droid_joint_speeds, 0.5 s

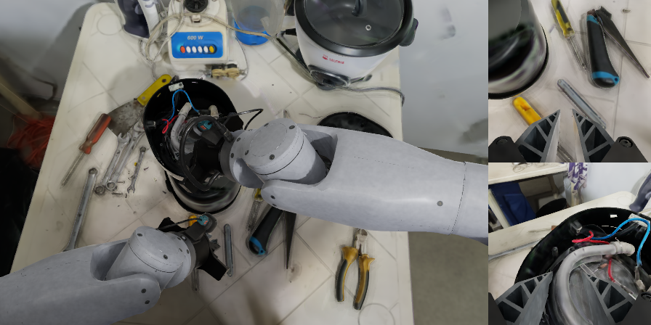R joints -15 -54 -11 -111 82 27 -16, 381 115 246, 32 67 -67, 90 -44 0, 28. L joints 83 -41 -29 -128 -73 44 51, 255 62 95, 38 -24 -89, -53 -85 0, 11. Camera 102 -21 909, 37 4 -93, 12 -99 0

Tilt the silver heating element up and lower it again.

[0.00, -0.01, -0.01, 0.01, -0.01, 0.00, 0.01, 0.83, 0.00, 0.00, 0.00, 0.00, 0.00, 0.00, 0.00, 0.87]
